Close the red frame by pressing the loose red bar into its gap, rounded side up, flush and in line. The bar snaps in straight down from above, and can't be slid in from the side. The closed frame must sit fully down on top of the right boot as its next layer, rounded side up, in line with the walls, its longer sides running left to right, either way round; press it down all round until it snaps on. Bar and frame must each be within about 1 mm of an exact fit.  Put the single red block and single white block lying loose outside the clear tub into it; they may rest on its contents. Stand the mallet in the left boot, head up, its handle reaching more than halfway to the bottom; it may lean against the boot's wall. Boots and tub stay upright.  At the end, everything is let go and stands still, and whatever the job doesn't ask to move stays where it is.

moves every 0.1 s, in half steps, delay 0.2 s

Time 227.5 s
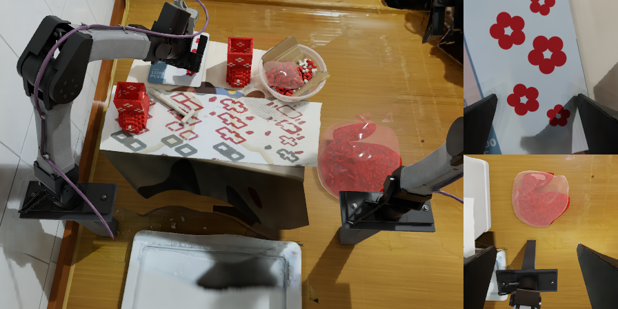C566 R612642383502588548600499498087 L467713422522576562594500467087

L513506506
L513506506
L513506506
L511506504
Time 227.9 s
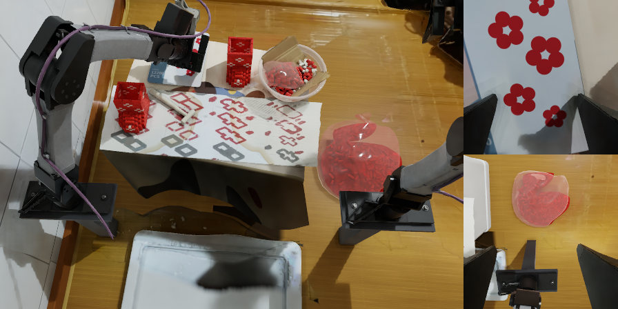C566 R612642383502588548600499498087 L467713422520576562595500469087

L506506499
L502506498
L500506498
L500506498
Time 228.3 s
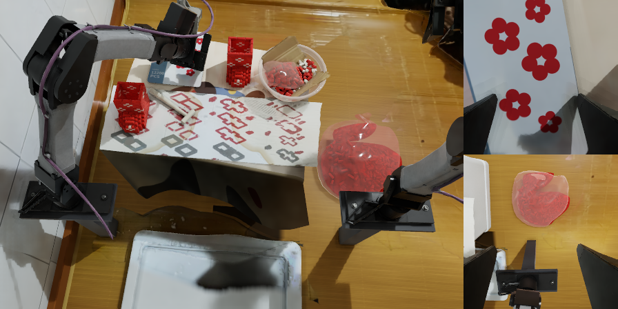C566 R612642383502588548600499498087 L469713423520575563595500470087

L498506498
L498506498
L498506498
L498506498
L498506498
L498504498
L498504498
L498504498
L498504498
L498504498
L498504498
L498504498
L498504498
L498504498
L498504498
L498496498
L498486498
L505442507505500497500
L511398516512500492500
